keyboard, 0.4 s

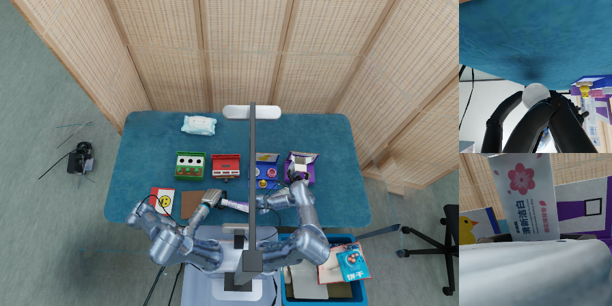R 343 1255 558, -7 1 100, 98 19 7, 58, tips -11 90 124, -25 136 144, -25 80 84, -39 82 69, -57 80 62. L -18 1322 412, 83 53 -15, 19 -2 98, 30, tips 27 93 115, 56 117 140, 46 80 85, 53 84 62, 67 80 48. Camera 1366, 0 88 47, 100 0 0

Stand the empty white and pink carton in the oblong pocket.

R> f7 w1 x8 L> x16
